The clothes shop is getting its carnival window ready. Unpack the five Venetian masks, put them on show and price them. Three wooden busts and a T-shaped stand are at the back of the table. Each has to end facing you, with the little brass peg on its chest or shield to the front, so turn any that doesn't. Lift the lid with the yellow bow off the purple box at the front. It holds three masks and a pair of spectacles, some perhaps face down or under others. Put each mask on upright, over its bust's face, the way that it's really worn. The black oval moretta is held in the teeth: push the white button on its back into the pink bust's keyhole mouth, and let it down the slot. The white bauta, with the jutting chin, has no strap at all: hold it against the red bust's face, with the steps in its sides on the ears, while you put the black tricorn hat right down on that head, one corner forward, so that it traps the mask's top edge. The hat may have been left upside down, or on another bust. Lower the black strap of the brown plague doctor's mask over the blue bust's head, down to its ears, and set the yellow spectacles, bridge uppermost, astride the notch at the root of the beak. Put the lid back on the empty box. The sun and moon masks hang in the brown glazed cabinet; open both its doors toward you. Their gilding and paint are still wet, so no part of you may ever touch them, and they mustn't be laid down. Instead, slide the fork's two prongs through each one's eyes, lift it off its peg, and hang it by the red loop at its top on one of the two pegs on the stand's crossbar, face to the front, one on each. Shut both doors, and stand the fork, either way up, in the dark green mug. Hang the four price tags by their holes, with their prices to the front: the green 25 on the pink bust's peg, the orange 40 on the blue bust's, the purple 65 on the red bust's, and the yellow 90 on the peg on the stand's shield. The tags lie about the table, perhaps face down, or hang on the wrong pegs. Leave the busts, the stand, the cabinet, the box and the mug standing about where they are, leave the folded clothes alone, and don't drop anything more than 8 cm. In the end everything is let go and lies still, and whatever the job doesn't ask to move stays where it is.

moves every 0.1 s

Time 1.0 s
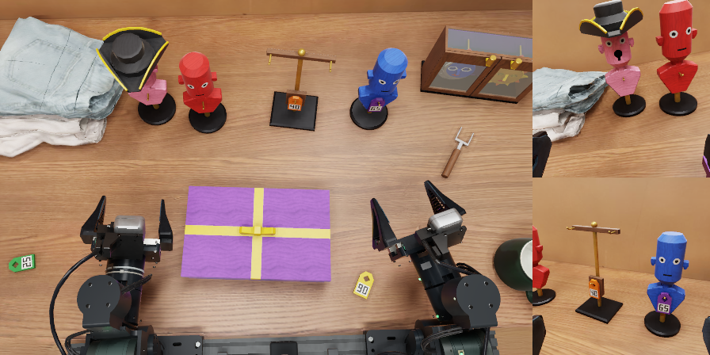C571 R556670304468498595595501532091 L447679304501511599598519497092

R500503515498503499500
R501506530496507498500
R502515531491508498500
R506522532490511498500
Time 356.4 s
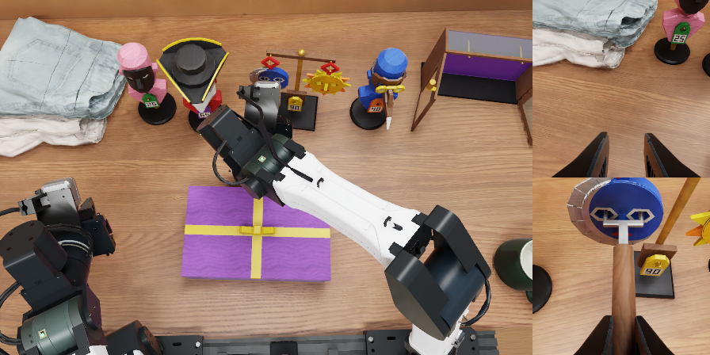C571 R504684343514564575599492489014 L429673301484557581598500520022

R500498498
R500498499
R499498500
R499498500
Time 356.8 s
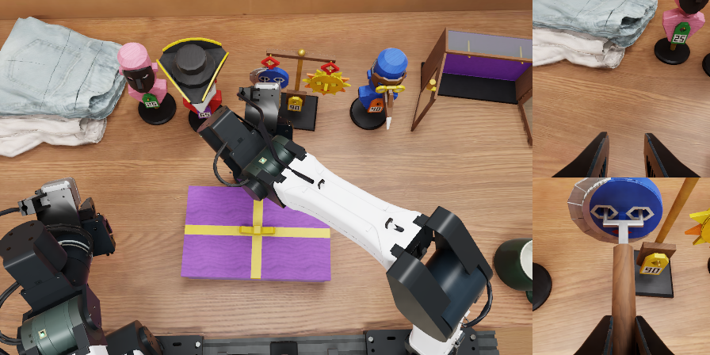C571 R504684343513564575599491490014 L429673301484557581598500520022

R499498500
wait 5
R500499496
R500498493500499500490
R501499489
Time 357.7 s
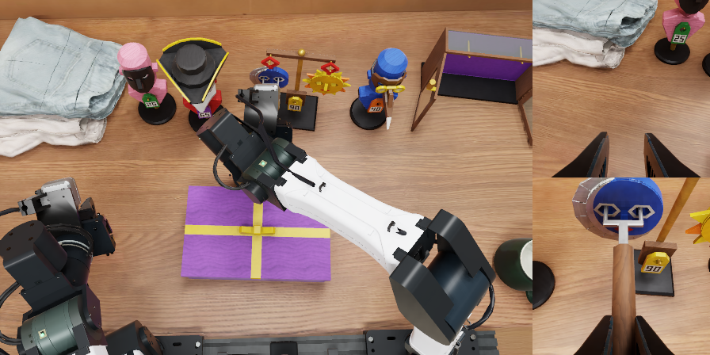C571 R504683341512564576599492491014 L429673301484557581598500520022

R502500488499499500490
R502502488499499499490
R502502488499498499490
R502502484499498499490
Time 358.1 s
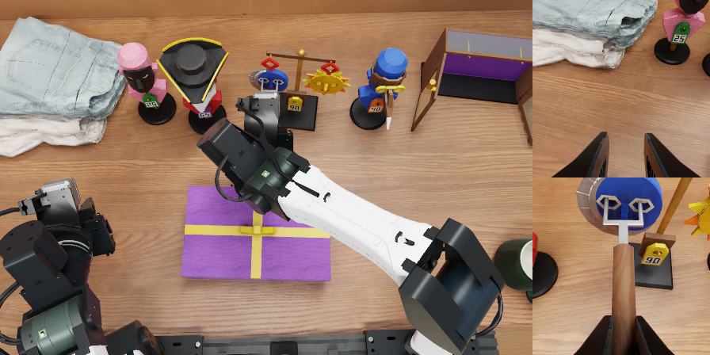C571 R504682337510564576599491494014 L429673301484557581598500520022

R503501483499498499490
R502502486499498499490
R503503488
R503504490499499499490
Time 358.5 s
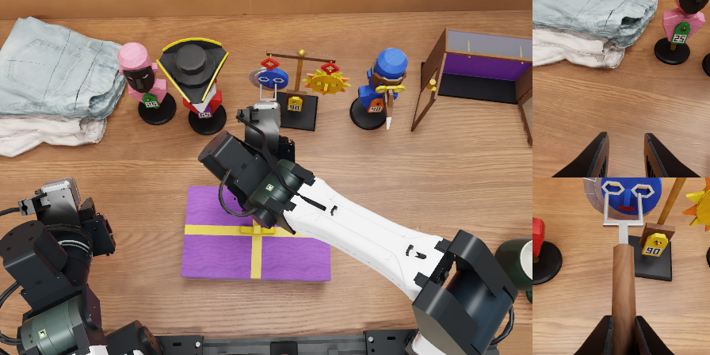C571 R504681332508564576600491497014 L429673301484557581598500520022

R503504490
R503504490499499499490
R502504491
R502504491499499499490
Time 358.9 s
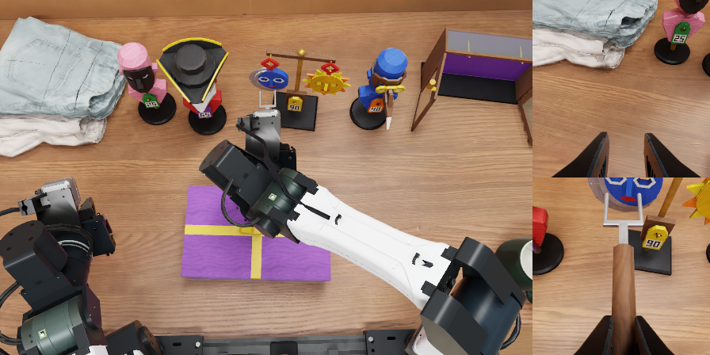C571 R504682329507565576600491499014 L429673301484557581598500520022

R502504494
R503503497
R503504499
R503504499
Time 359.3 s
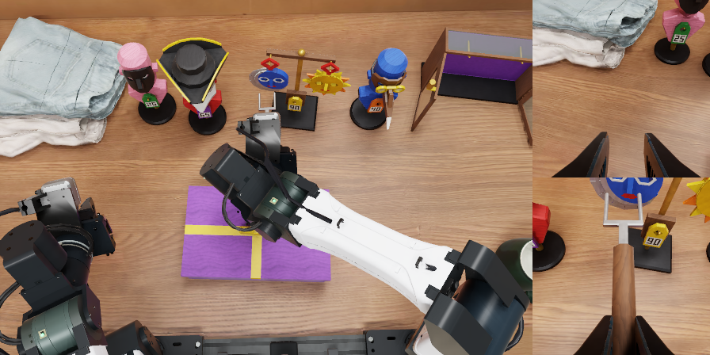C571 R504681328506565576600491500014 L429673301484557581598500520022

R502504499
R502504499
R502504499
R502503499
R501502500
R501502500
R501502500
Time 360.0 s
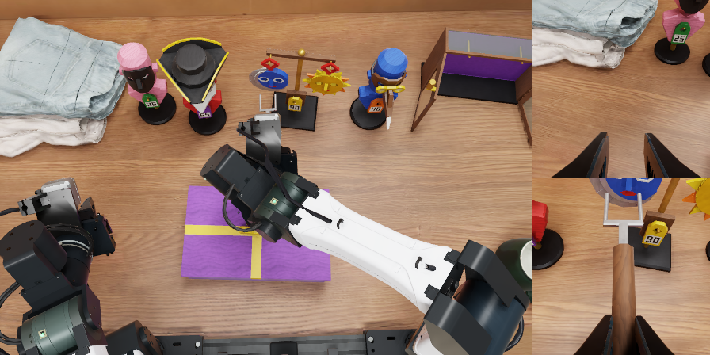C571 R504682328506565576600490500014 L429673301484557581598500520022

R501502500
R501502500
hold
R514499501500507502490
R528496502500514505490
